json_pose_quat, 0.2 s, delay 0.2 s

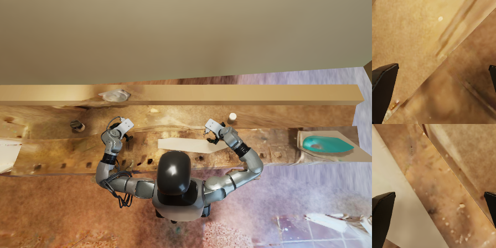R 301 -154 66, 32 35 -88, 82 -57 7, 81. L 298 308 62, 49 -12 -87, -67 -69 -28, 81. Camera -40 -36 1045, 37 2 -93, 4 -100 -1
{"right": {"position": [0.301, -0.154, 0.066], "rotation": [0.084, -0.856, -0.456, -0.229], "gripper": 0.081}, "left": {"position": [0.298, 0.308, 0.062], "rotation": [0.047, -0.883, 0.392, -0.255], "gripper": 0.081}}

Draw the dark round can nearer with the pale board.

{"right": {"position": [0.284, -0.136, 0.060], "rotation": [0.102, -0.818, -0.531, -0.198]}, "left": {"position": [0.308, 0.235, 0.060], "rotation": [-0.034, -0.848, 0.459, -0.263], "gripper": 0.082}}
